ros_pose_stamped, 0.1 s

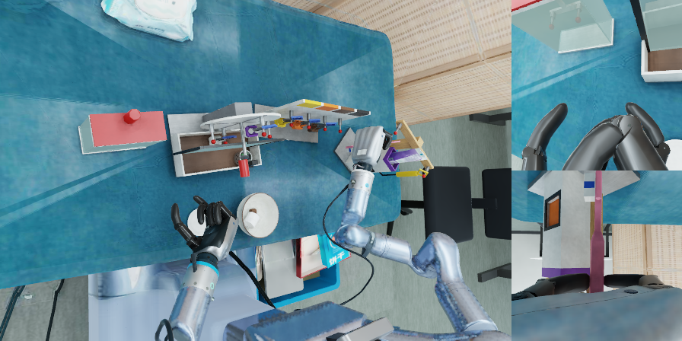R 446 -352 163, 6 -89 -44, 100 7 0, 13, tips -5 100 107, -24 111 137, -25 80 84, -39 82 69, -57 80 61. L 309 214 121, 48 45 -75, 17 -89 -42, 56, tips 32 86 125, 57 131 143, 46 80 85, 53 84 62, 67 80 48. Camera 347 493 797, 4 -56 -83, -4 -83 55
right_pose: {position: {x: 0.4458, y: -0.3520, z: 0.1632}, orientation: {x: 0.580, y: 0.621, z: -0.362, w: 0.384}}
right_gripper: {position: 0.0127}
right_thumb: {thumb_x: -0.0051, thumb_y: 0.1001, thumb_z: 0.1071}
right_index: {index_x: -0.0239, index_y: 0.1110, index_z: 0.1371}
right_middle: {middle_x: -0.0247, middle_y: 0.0804, middle_z: 0.0837}
right_ring: {ring_x: -0.0391, ring_y: 0.0818, ring_z: 0.0690}
right_little: {little_x: -0.0566, little_y: 0.0796, little_z: 0.0615}
left_pose: {position: {x: 0.3088, y: 0.2137, z: 0.1209}, orientation: {x: -0.935, y: -0.028, z: -0.265, w: 0.232}}
left_gripper: {position: 0.0562}
left_thumb: {thumb_x: 0.0315, thumb_y: 0.0861, thumb_z: 0.1248}
left_index: {index_x: 0.0565, index_y: 0.1310, index_z: 0.1435}
left_middle: {middle_x: 0.0462, middle_y: 0.0799, middle_z: 0.0847}
left_ring: {ring_x: 0.0532, ring_y: 0.0843, ring_z: 0.0621}
left_little: {little_x: 0.0668, little_y: 0.0804, little_z: 0.0484}

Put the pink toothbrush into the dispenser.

right_pose: {position: {x: 0.4479, y: -0.3575, z: 0.1629}, orientation: {x: 0.585, y: 0.613, z: -0.372, w: 0.380}}
right_gripper: {position: 0.0000}
right_thumb: {thumb_x: -0.0051, thumb_y: 0.1001, thumb_z: 0.1070}
right_index: {index_x: -0.0238, index_y: 0.1102, index_z: 0.1367}
left_gripper: {position: 0.0606}
left_thumb: {thumb_x: 0.0314, thumb_y: 0.0864, thumb_z: 0.1245}
left_index: {index_x: 0.0565, index_y: 0.1302, index_z: 0.1434}
